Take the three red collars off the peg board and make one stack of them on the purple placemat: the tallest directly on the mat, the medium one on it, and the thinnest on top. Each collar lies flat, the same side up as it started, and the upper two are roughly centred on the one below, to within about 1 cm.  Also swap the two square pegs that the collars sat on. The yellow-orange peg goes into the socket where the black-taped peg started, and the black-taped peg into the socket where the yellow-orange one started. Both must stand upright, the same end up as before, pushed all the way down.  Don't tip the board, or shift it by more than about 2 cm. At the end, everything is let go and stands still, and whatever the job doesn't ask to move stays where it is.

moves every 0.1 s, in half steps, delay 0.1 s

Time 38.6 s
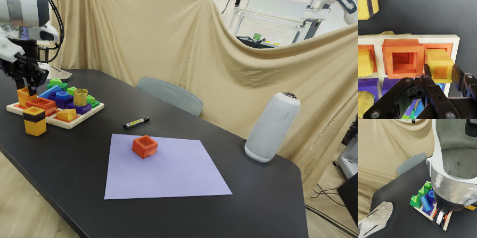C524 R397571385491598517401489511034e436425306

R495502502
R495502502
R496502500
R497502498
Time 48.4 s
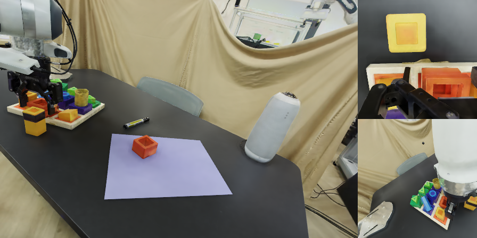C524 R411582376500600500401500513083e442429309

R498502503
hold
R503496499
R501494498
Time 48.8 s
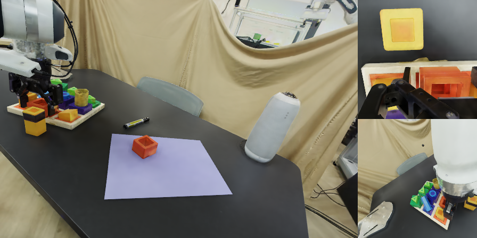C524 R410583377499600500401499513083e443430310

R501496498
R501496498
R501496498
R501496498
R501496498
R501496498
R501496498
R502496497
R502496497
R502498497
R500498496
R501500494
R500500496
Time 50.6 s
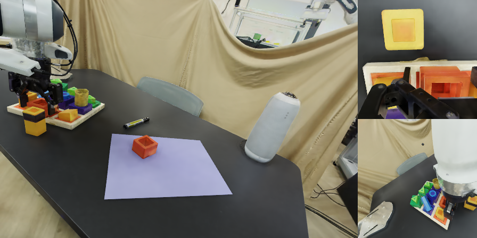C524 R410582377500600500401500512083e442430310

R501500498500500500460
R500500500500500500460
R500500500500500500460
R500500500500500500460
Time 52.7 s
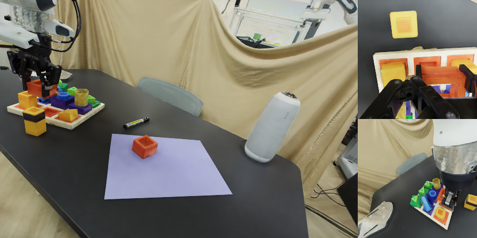C524 R411564377496600501401496516055e437420296

R661470452498522492490
R663492453497526494490
R658500462499528497490
R649502471500528500490
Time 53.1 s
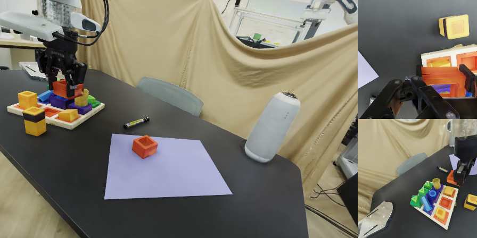C524 R438559369501600499405502532055e429414285

R647502479503528504490
R648502481504528505490
R649502487504528505490
R649504491506528506490
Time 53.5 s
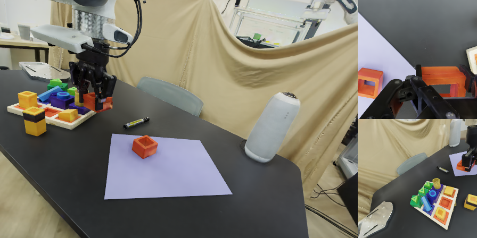C524 R458560363503600498412503547055e432414283

R645512494505528507490
R643522494505530507490
R623536497502524508490
R605550501502518508490
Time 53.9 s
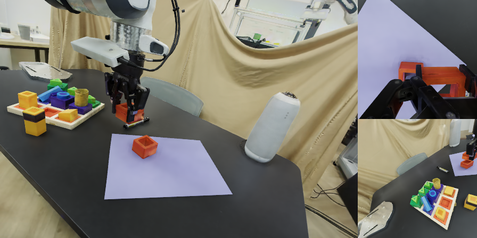C524 R481560358504600499420503559055e441416281

R570560509501510510490
R546564516501504507490
R522560522501502507490
R511554525
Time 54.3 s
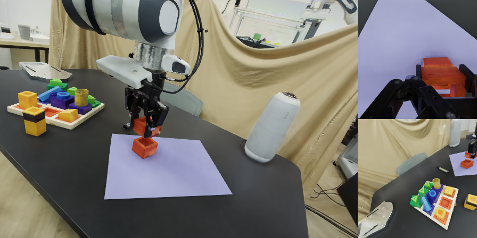C524 R492568355501600499423502564055e454422280

R506544526
R507536524
R508530523
R509526521
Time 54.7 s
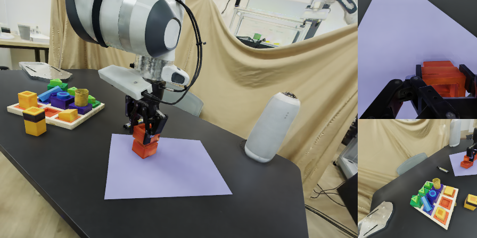C524 R492572355500600499424501564055e458425281

R510522519
R510518519
R510516519
R508514518
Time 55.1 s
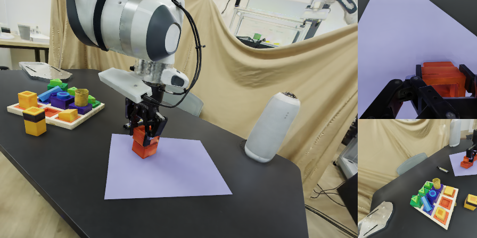C524 R492573356500600499424501565055e459426282

R508514518
R505512516
R505510512
R502506508
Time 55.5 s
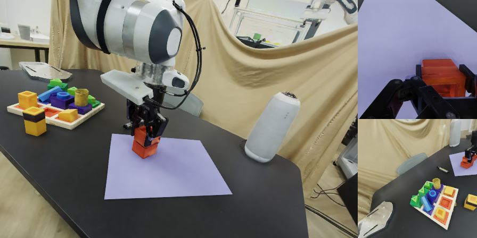C524 R493575358500600500423500564055e461427282

hold
hold
R499496497
R499496497
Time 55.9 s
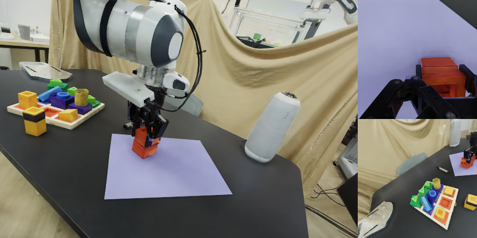C524 R493575358499600500423499564055e462428283

R499496497
R499496497
R499496497
R499496497
R499496497
R499496497
R499496497
R499496497
R497496496
R497498496
R496498495
R496500495
R497500498
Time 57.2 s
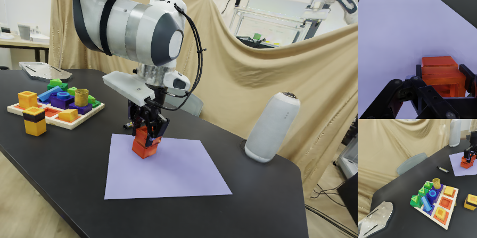C524 R493575358500600500423500564055e462428283

hold
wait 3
R502510508
R503520515
R504518514
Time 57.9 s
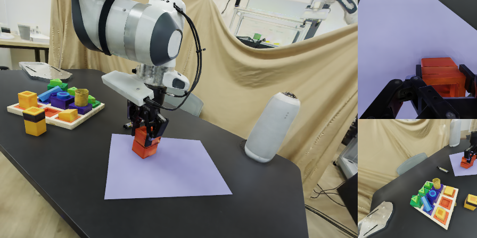C524 R493575358500600500424500564055e461427283

R503518511
R506516510502498501522
R509514509502498501522
R509514509502498501522
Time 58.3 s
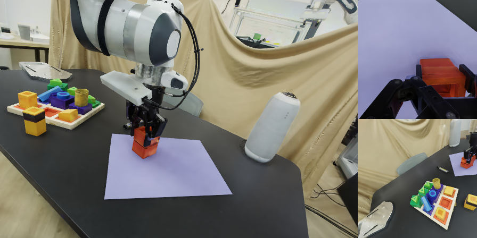C524 R492575358500600499423501564062e461428283

R506514510502498501514
R506514510502498501505
R506514510
R504512509
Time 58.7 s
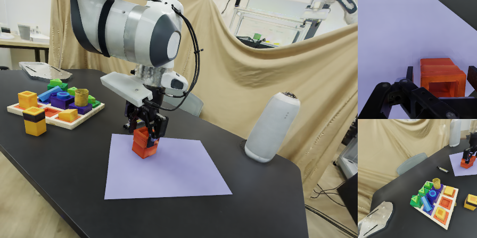C524 R493576359500600500423501564076e462428284

R505508507
R502502505
hold
hold
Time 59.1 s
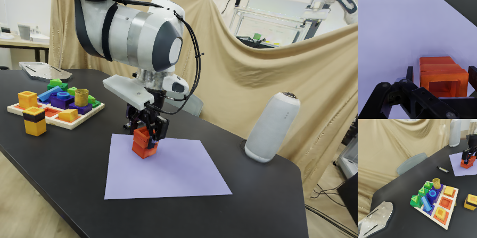C524 R493578360500600500423499564076e464429284

R499496497
R498470495
R498444492
R476408489
R454380479
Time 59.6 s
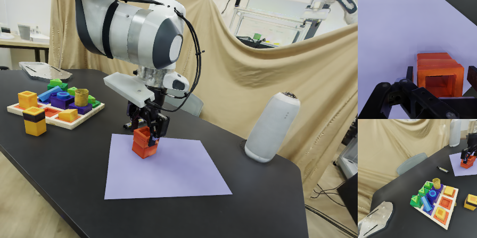C524 R493573363499600503424498565076e460427283

R410392468494486499500
R375416458490472497500
R349452451490462494494
R341478444488458493494
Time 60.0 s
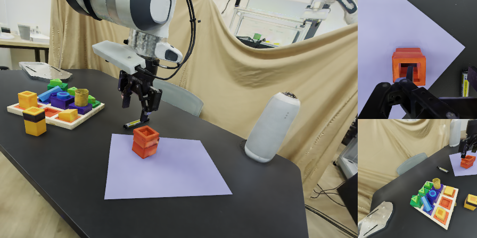C524 R477559366497600505419495558074e446419281

R347492445489458491492
R360498447491458491500
R370500451493456487494
R376500456495456484500
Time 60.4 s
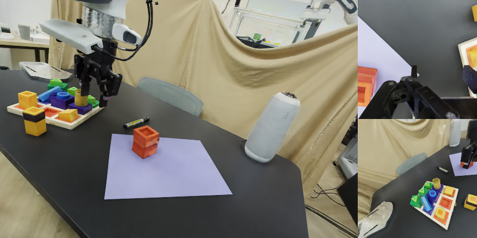C524 R450557364493600502409492540066e423413283

R376498463495456484495
R376498468497456485500
R394508469497462489494
R409518470497468494500
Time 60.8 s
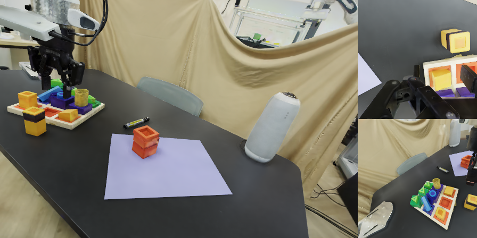C524 R427557363499600501402498519060e403413282

R440534471497480496500
R461544476498490499500
R481550480
R494550483
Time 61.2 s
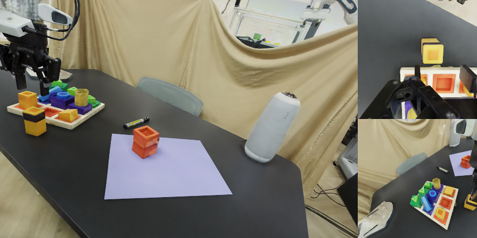C524 R418560362502600501401502510058e399413281

R499544486499502506500
R500536488500504509500
R501526489501504507500
R504520489
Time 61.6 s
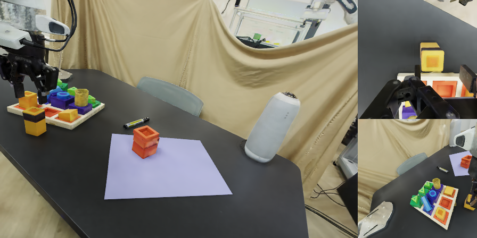C524 R417565361501600500401501510058e405413286

R502516488
R505514487
R510512485
R513512484
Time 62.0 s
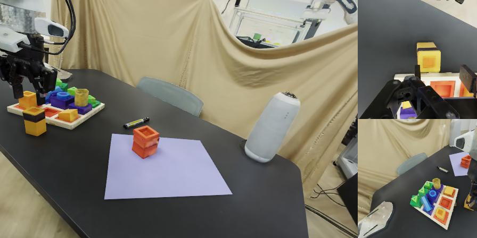C524 R416566362500600501401500512058e406414287

R515512485
R515512485
R515510485
R511508488
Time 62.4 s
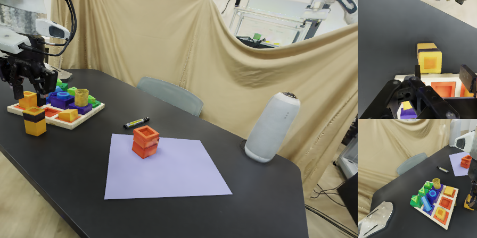C524 R417567361499600501401499512058e406414288

R505506491
R500504496
hold
hold
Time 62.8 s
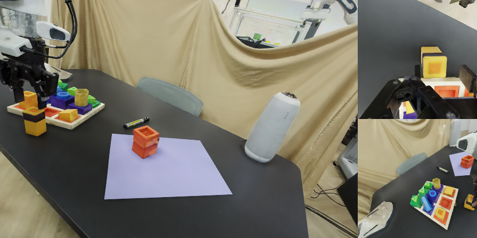C524 R418568360500600500401500511058e405414288

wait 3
R499496502e508498498
R497494505e515496494
R495488509501500503500e525494491
R492482514e542492487
R489474517502500505500e560490483
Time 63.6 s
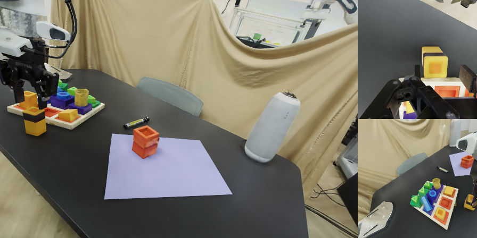C524 R419567360502600500400501510058e406414288

R482470520501502507500e578490479
R478472515500502509500e592492478
R478478511498502508500e603496479
R483482506498504508500e613500482
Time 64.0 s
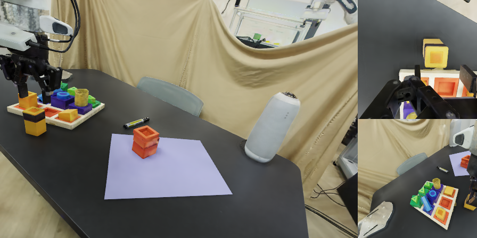C524 R419564363502600503400502508058e414413286

R483490502495504509500e618506485
R484498496495506509500e619512491
R489506491493506508500e618518497
R491514488494506506500e614524501
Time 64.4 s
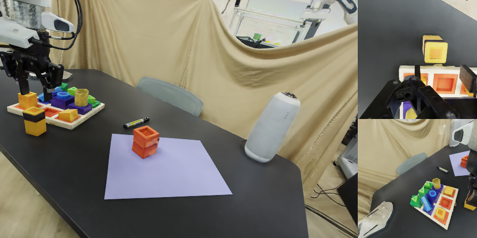C524 R419563364501600503400501507058e425413284

R493522487494504503500e608530507
R494526485495504502500e601532512
R496530486493504501500e591534514
R497528489493506501500e578532516
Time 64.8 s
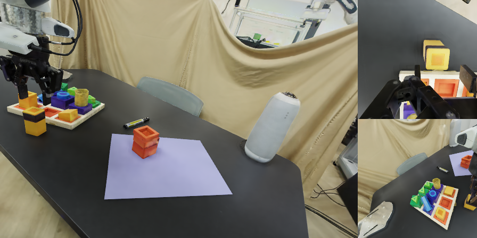C524 R420566361500600503400500507058e438416284

R498526492494506499500e562530516
R498520495497504498500e548524513
R499514497497504498500e533518511
R500508500495504497500
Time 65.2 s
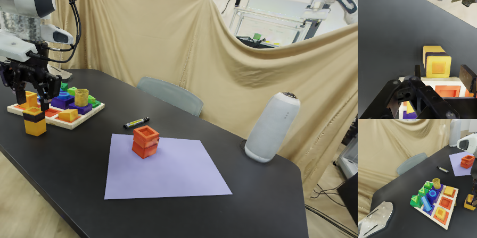C524 R419569360498600502400498508058e445419285

R502506501496504495500
R503506502496504495500
R503506502496504495500
R503504502
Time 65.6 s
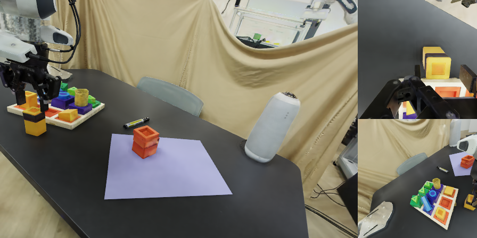C524 R419569360499600501400499508058e446419286

hold
hold
hold
hold
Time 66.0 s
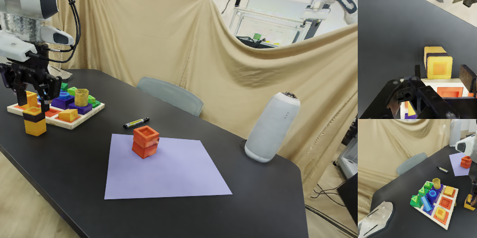C524 R420570360500600500401500510058e447420286

hold
hold
hold
R500508500
R500516500
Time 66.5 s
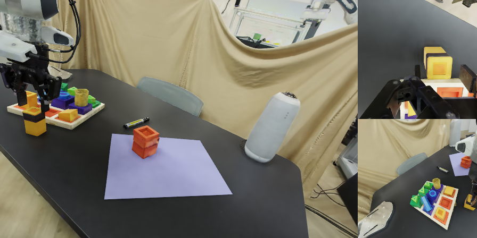C524 R419570360500600500401500510058e448420287

R498520499
R496520503
R494514506
R493514508
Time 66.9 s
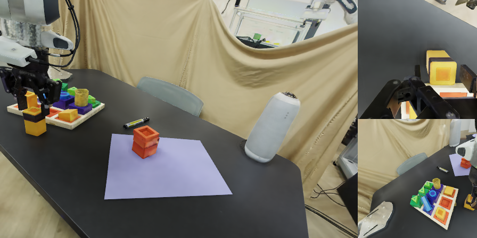C524 R420573359502600498400502510058e448422289

R493514508
R493512508
R492508507
R491502509504500505500
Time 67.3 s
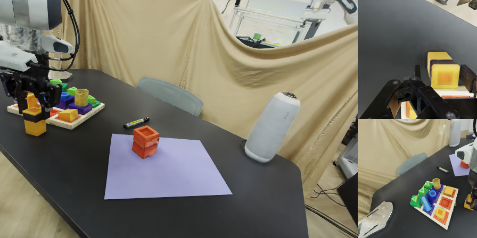C524 R420575359502600498400502510058e449423291

R492500510504500505500
R493498508505500503500
R493498508
R495498504
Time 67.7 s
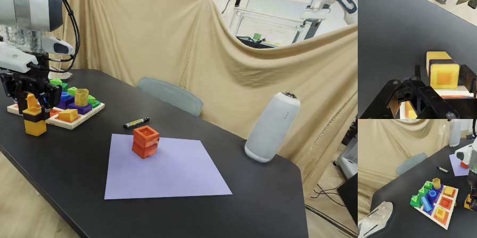C524 R420575360501600499400501510058e450423291

R497498501
hold
hold
hold
